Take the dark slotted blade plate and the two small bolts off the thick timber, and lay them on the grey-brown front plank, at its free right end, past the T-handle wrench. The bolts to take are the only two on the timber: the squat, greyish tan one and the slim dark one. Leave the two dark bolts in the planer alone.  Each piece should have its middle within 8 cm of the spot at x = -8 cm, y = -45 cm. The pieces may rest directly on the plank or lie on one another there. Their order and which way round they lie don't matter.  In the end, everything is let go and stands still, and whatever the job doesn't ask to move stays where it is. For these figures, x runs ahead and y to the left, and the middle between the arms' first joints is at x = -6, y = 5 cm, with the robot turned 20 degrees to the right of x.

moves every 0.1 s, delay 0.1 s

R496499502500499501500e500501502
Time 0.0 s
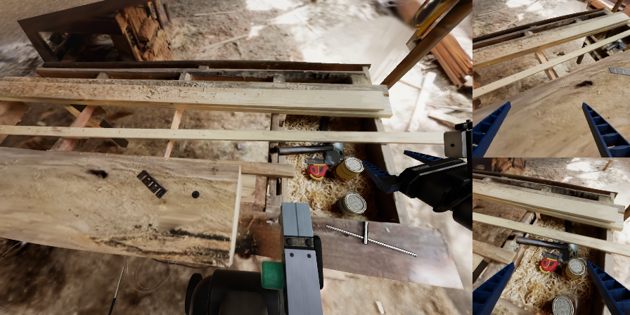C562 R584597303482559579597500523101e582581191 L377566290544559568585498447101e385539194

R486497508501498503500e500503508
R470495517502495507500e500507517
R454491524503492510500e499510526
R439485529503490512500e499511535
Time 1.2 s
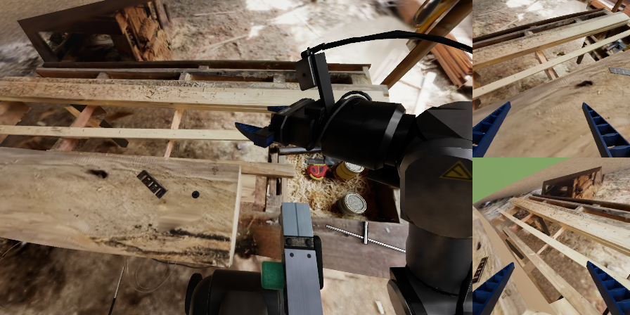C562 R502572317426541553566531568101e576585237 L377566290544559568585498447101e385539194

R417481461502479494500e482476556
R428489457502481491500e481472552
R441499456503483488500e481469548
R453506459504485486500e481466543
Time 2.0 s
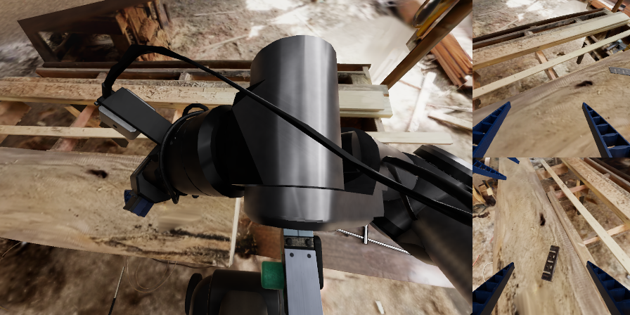C562 R456572287425563522538512592101e561563273 L377566290544559568585498447101e385539194

R495515489505497490500e490478514
R498512494504498492500e492483510
R500507498503499495500e495490506
R500503500e499496502
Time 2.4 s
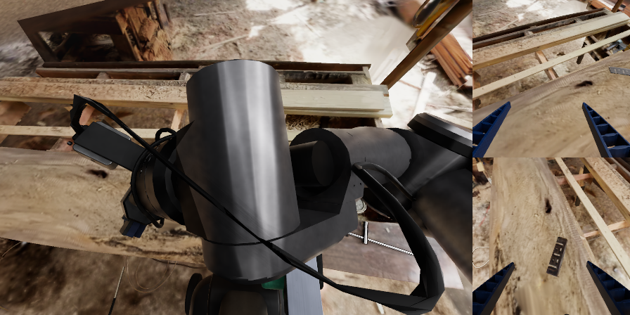C562 R454577282433570523535502594101e557555278 L377566290544559568585498447101e385539194

hold
hold
hold
hold
R496504504498504495484
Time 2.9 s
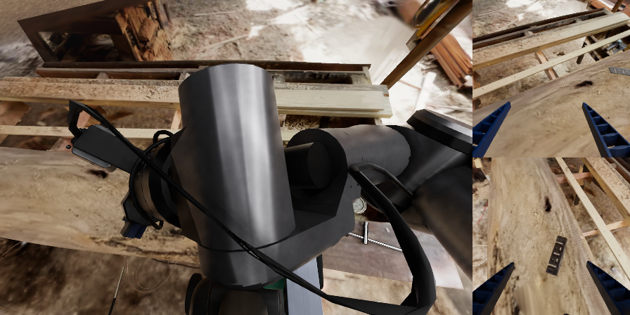C562 R454578282434571524535501594101e556553279 L377566290544559568585498447101e385539194

R492508508496509489484
R489509508495510488475e466467511
R490509507494509488482e469463510
R492509509495509487475
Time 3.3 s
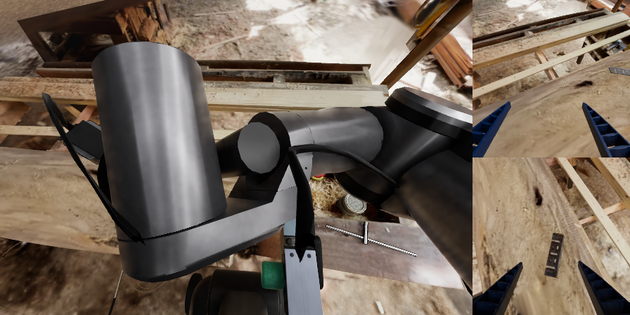C562 R451582285448581525546502589074e545546281 L377566290544559568585498447101e385539194

R493511507494510488483
R494512506494510489485
R496512506494510489492e473473497
R498507503496506493500e484477498
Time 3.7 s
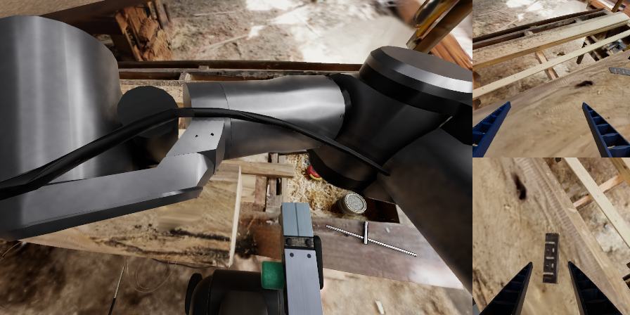C562 R449587287467591523559501581048e534535282 L377566290544559568585498447101e385539194

R498505503499502497500
R499507502
R498508501
R498506500499501500500e500484501
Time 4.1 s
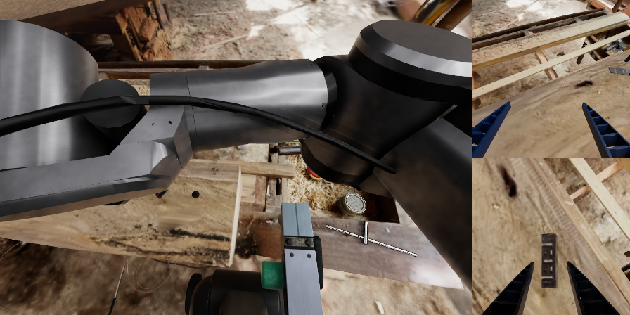C562 R448590288472593522562500578046e530530281 L377566290544559568585498447101e385539194

R499506500e500478502
R501503505
R501504502500501499500
R500505501
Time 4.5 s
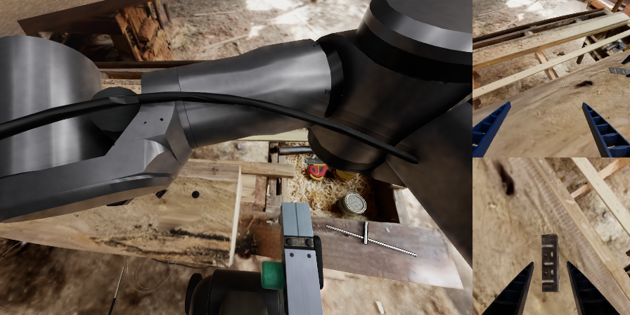C562 R448592288473594522563501578046e530525281 L377566290544559568585498447101e385539194

R499504500e498483499
R499502499e498482500
R501498505
hold
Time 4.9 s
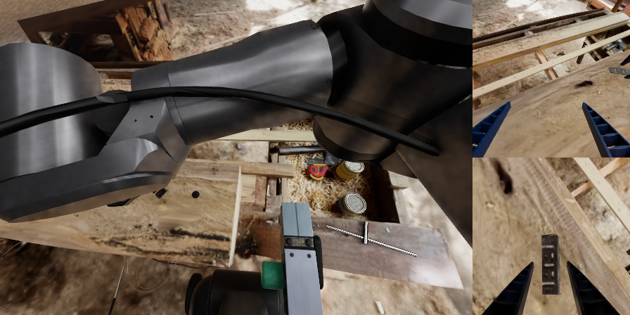C562 R448593288473594521563501577046e529522281 L377566290544559568585498447101e385539194

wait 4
R500501500
R500502500
R500502500500500499460
R500501500500500499460e499493499
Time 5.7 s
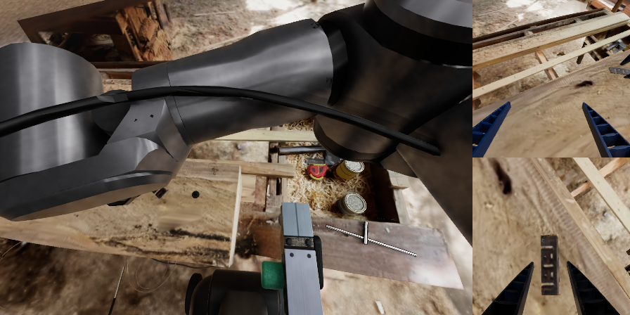C562 R448593289473594521564501577039e529521281 L377566290544559568585498447101e385539194

R501500499500500500469e500492500
R501500500500500500475
R500500500500500500475
R500500500500500500475
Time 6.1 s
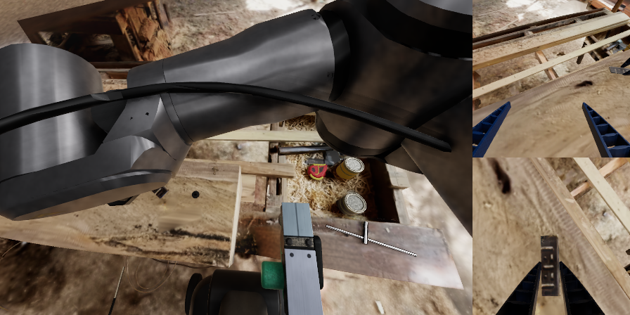C562 R448594289473594521563500577025e529519281 L377566290544559568585498447101e385539194

R500478499
R500456499
R498444502
R498445502e501457492
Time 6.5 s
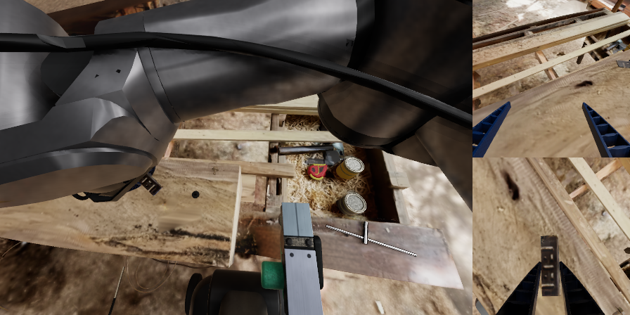C562 R448583288474594521563501577025e529514281 L377566290544559568585498447101e385539194

R498467502e501468493
R498487505
hold
hold
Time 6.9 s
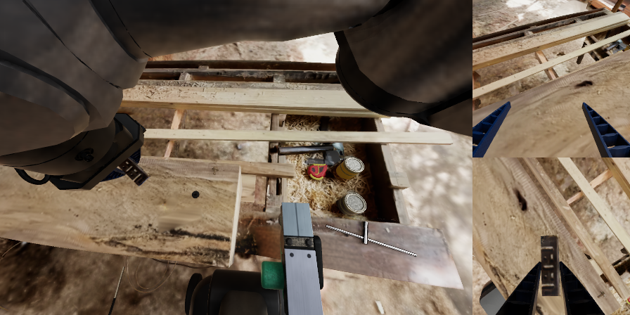C562 R448572288474594521563500577025e530505279 L377566290544559568585498447101e385539194

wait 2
R502500501e502499501
R507499505500498500490e508499503
R514497509500496499490e515498505
R522497514500495499490e523497507
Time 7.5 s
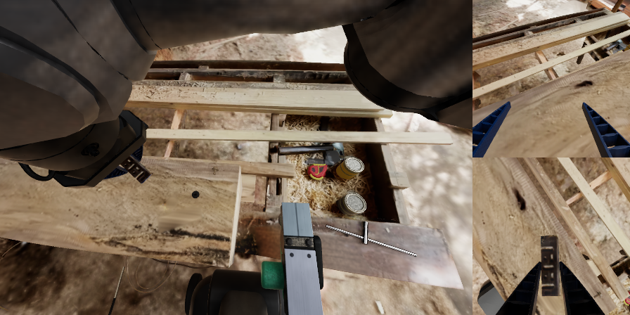C562 R450571290473594521561500579025e532504280 L377566290544559568585498447101e385539194

R529497517500493499490e531496508
R537497520500492499490e537497507
R543497520500491498490e543497506
R548498518500490498490e547498503
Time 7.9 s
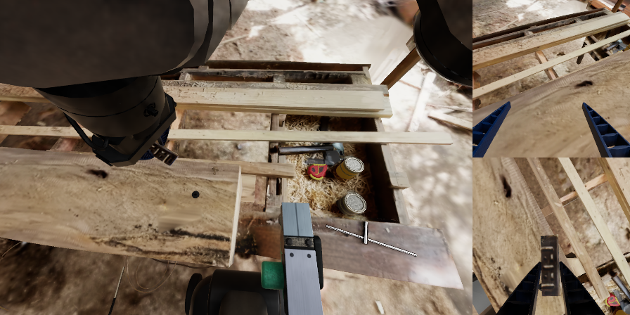C562 R463569297473595518551498586025e545503282 L377566290544559568585498447101e385539194

R552500516500490499490e552498500
R557502513499490499490e555499496
R560504508499489499490e556500491
R561506504499489499490e556501486
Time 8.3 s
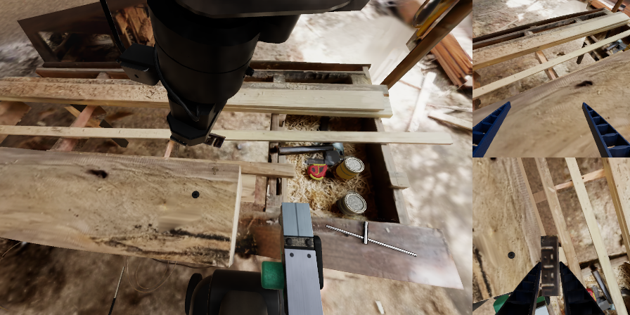C562 R485569303472595513535497594025e567502281 L377566290544559568585498447101e385539194

R561508498499489499490e554501481
R560508493498489500490e553501476
R557508487498490500490e550501472
R553509484499491501490e545502469
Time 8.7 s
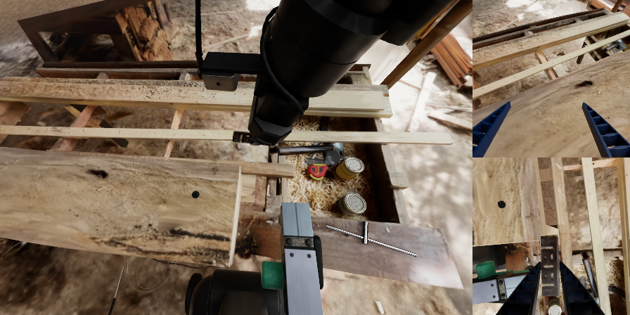C562 R510571302471595507517498599025e589502273 L377566290544559568585498447101e385539194

R547509480499491501490e540502467
R543509478498492501490e534501467
R536507477498493502490e529500467
R530506479499494502490e524500469
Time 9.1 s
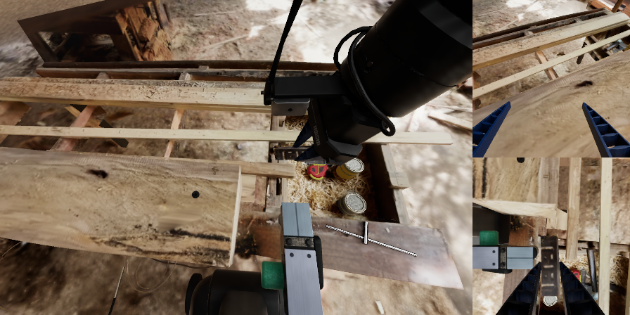C562 R528574294469595501502500600025e605502260 L377566290544559568585498447101e385539194

R524505480499495502490e519500473
R519505483499496501490e514500477
R513504487500498501490e510500483
R507502492e506500489
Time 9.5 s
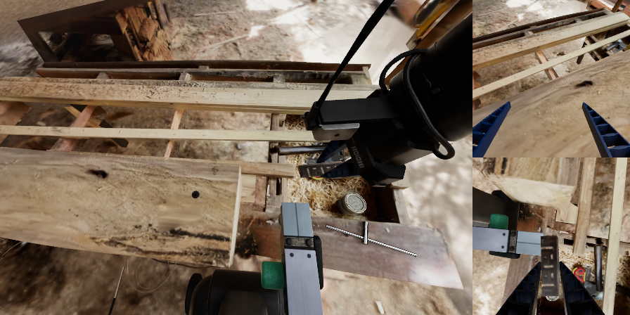C562 R538576287467594498495500600025e612502250 L377566290544559568585498447101e385539194

R502501496e502500496
hold
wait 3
R500501499499499500490e500501500
R502503499498499501490e501502500
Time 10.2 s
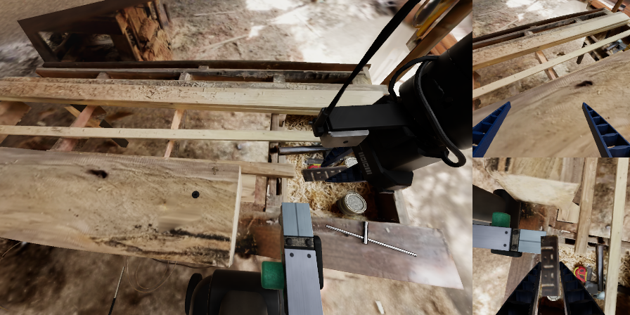C562 R539577285466594498494500600025e614502247 L377566290544559568585498447101e385539194

R504505500498499502490e502503498
R506508500497499503490e503504497
R507511500497499504490e504505496
R509514499496499504490e505507495
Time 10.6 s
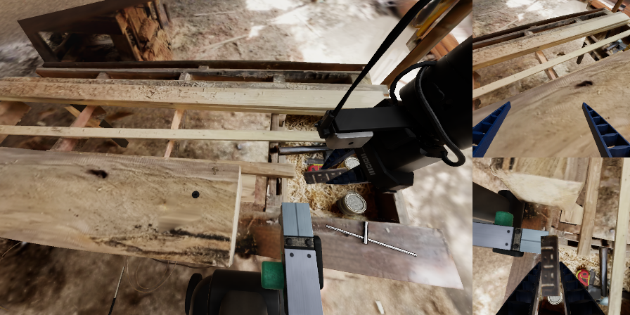C562 R540579285463593494491503600025e614504246 L377566290544559568585498447101e385539194

R512516499496500505490e505508494
R514518499496500506490e506508492
R517521499496500506490e506508492
R520523499497501506490e506508491
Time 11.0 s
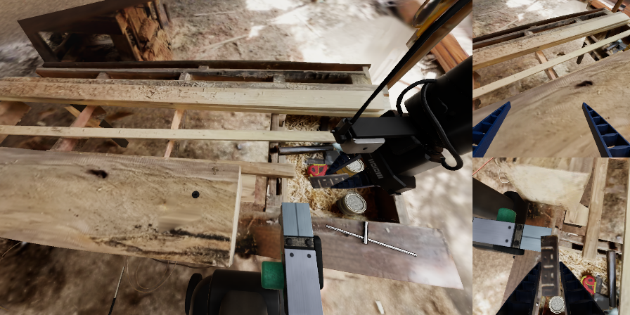C562 R545586285456589489489507599025e617507244 L377566290544559568585498447101e385539194

R523525497497501506490e506508489
R527528496497502506490e506508489
R530530495499503505490e506507488
R534531492500503504490e506506486
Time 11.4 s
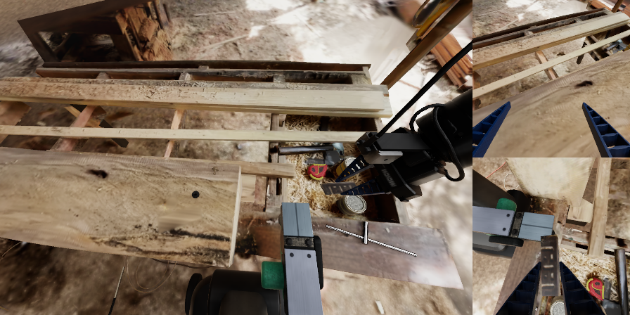C562 R554596284448584487488508599025e619510240 L377566290544559568585498447101e385539194

R537531489500503503490e505506487
R541533487500504501490e505505487
R544533484501504500490e504504487
R547532480502503499490e504502486
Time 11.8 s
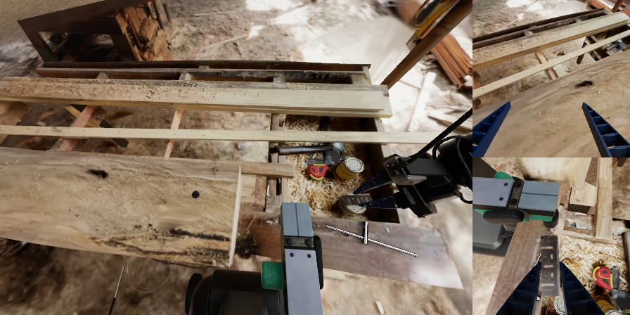C562 R569609280444582491491505599025e621512234 L377566290544559568585498447101e385539194

R549531476502503497490e503501486
R550530472501503495490e503500487
R551527469501502494490e502500488
R550524467501501494490e502499488
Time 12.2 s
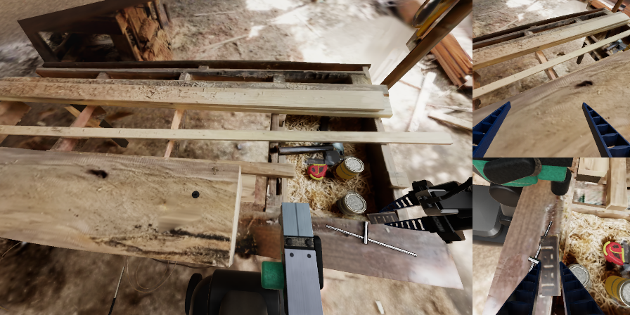C562 R589621271447585496493501600025e622512228 L377566290544559568585498447101e385539194

R549521465501500493490e501498490
R547518464501500493490e501497490
R544514465500500493490e500497491
R541511466499499493490e500497493
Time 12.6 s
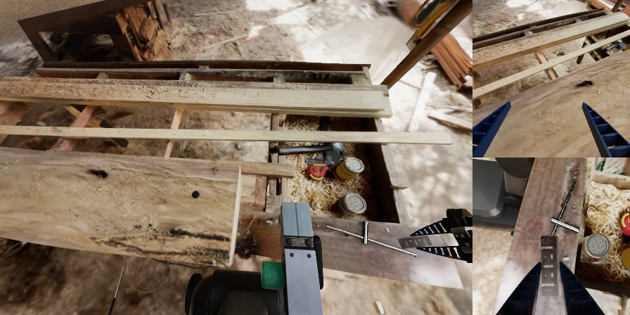C562 R609629257456590498492499600025e623511224 L377566290544559568585498447101e385539194

R536507469499498494490e500497494
R530505473499499494490e500497494
R524503478499499495490e500497495
R517502483499499497490e500498497
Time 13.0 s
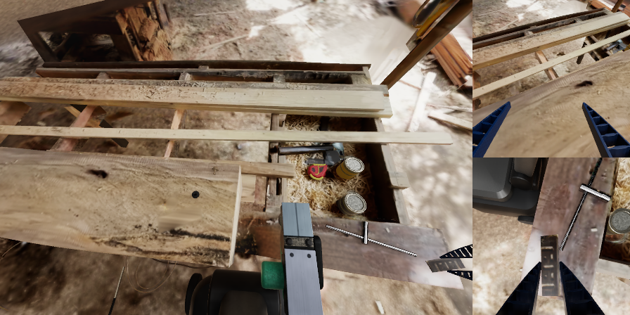C562 R622632246464593496489500599025e623511222 L377566290544559568585498447101e385539194

R511501491e500499498
R505500496e500499499
hold
hold
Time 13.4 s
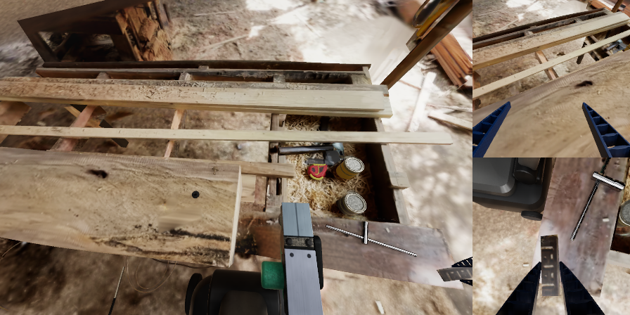C562 R626632242466594495489501599025e623511221 L377566290544559568585498447101e385539194

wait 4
R500515500
R500530500
R499525498
R500517497
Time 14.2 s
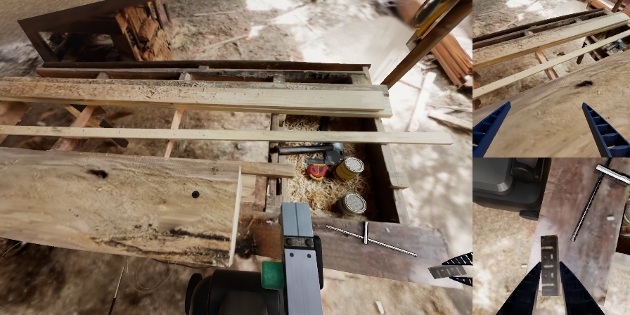C562 R626639243465594496489500599025e623516223 L377566290544559568585498447101e385539194

R501516499
R500514499
R501510499
R501506499
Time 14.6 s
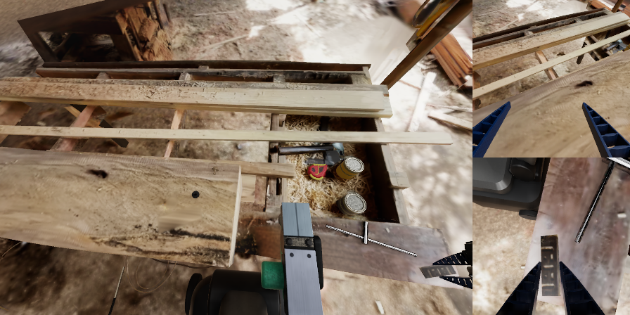C562 R626644243465594495489501599025e624521225 L377566290544559568585498447101e385539194

R501504499
R501502499500500499515
R500501499500500499515
R500501499500500500512
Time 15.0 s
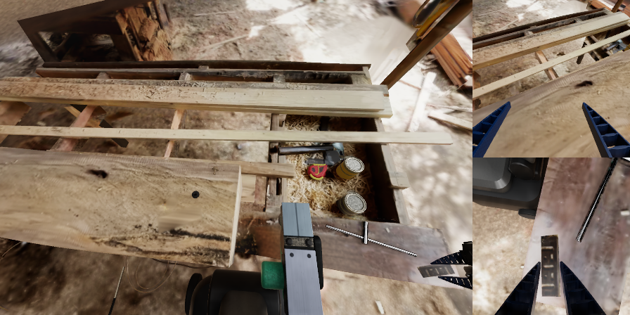C562 R626646243466594496489501599032e624522226 L377566290544559568585498447101e385539194

hold
hold
hold
hold
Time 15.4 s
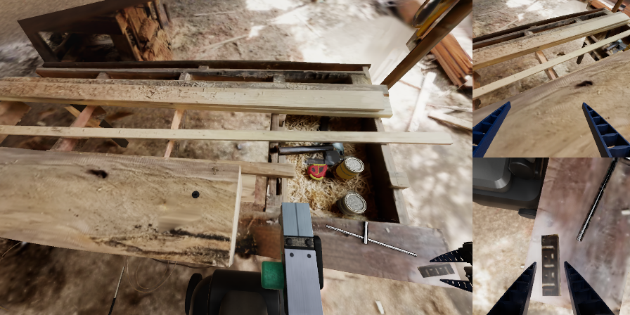C562 R627646243466594496489501599039e624521225 L377566290544559568585498447101e385539194

R499489499
R499478499
R501468502
R501463502
R501461503501500499507
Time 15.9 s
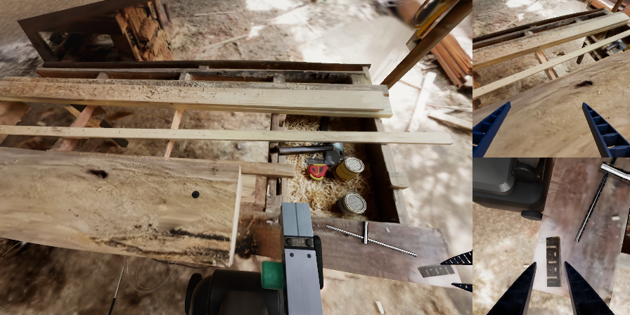C562 R626636242466594495489502599039e623514222 L377566290544559568585498447101e385539194

R501462504501500499507
R500477504
R500493503
hold
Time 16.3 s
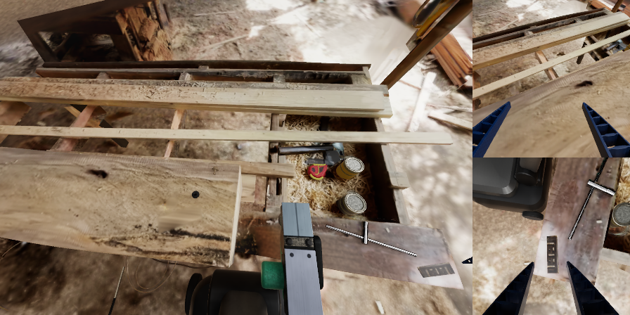C562 R626625242466594495489501599045e622505218 L377566290544559568585498447101e385539194

hold
R501499502
R501499502
hold
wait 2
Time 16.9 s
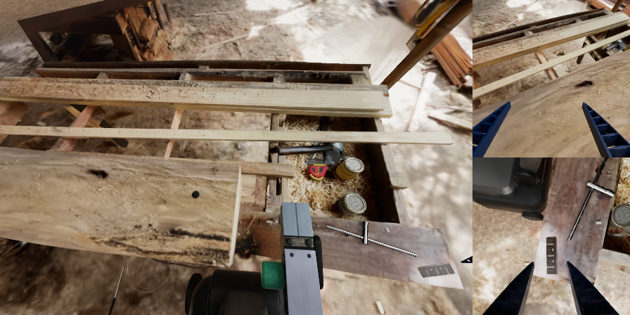C562 R626625242466594496489501599045e622505218 L377566290544559568585498447101e385539194

R497501504500499501500e501503502
R487504515501499504500e502508506
R473507532502498507500e503515512
R458508547503496509500e503521519
R444507559503494512500e502525527
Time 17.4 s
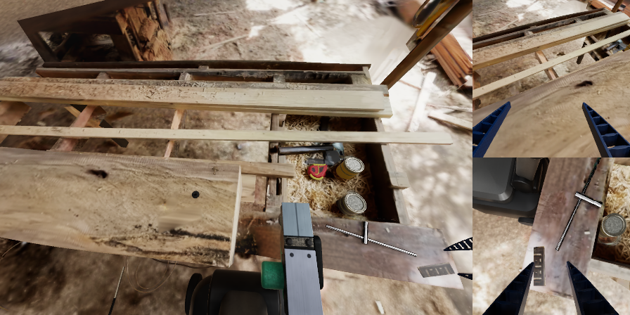C562 R619627251460592496487499599045e622509222 L377566290544559568585498447101e385539194

R431501568503492513500e499528536
R421493573503490513500e493527544
R410484574503487513500e487524551
R403474570502485512500e479520557
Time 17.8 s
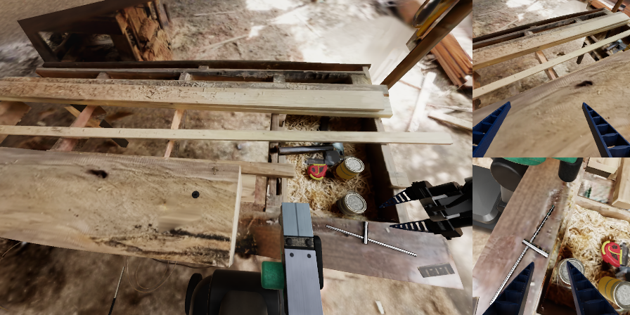C562 R589626278445583493477493597045e620519237 L377566290544559568585498447101e385539194

R397464563501483510500e470513561
R395456553501481506500e461504562
R395450541502480503500e453495559
R399447527502480500500e446487554
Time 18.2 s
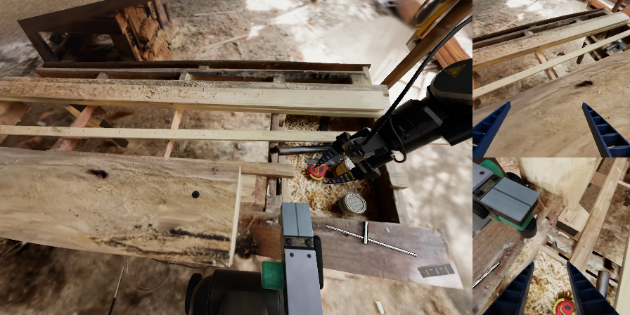C562 R547611301439576478456490589045e607524261 L377566290544559568585498447101e385539194

R405447513502480497500e441481547
R413450501503481494500e438476538
R423455492504482491500e438473528
R435461485505484490500e441472519
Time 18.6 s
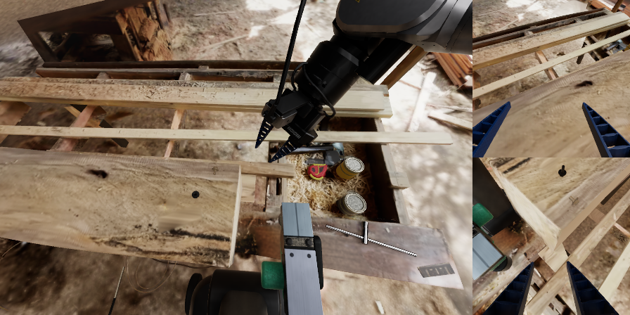C562 R509591305452580465434493574045e583516279 L377566290544559568585498447101e385539194

R445467482506487490500e446473511
R458475481506489490500e453477505
R468481482505491492500e461481501
R477487486503494494500e471486499
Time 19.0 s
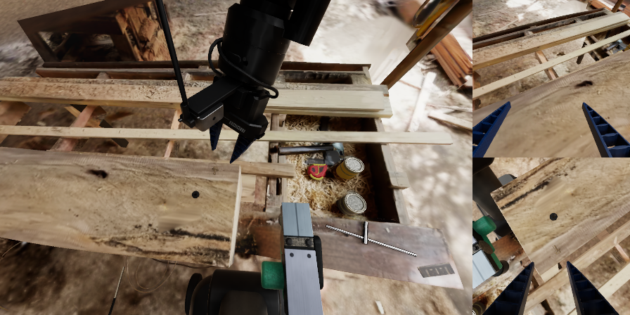C562 R489579297470589464421498562045e563507284 L377566290544559568585498447101e385539194

R487493492502497496500e482492499
R495498497e493497499
hold
hold
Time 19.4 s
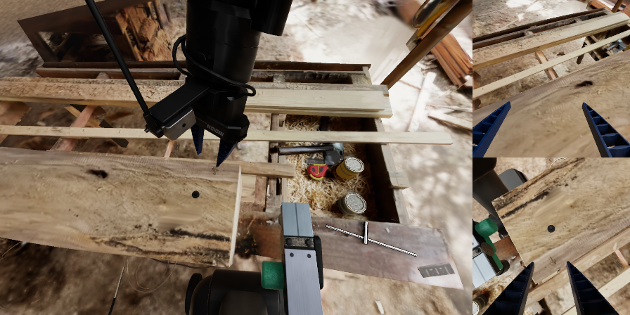C562 R484576294476591466419500558045e555504283 L377566290544559568585498447101e385539194

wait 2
R500512500500495500495
R500524500500491500495
R501519499499495499500
R501516499499496499500
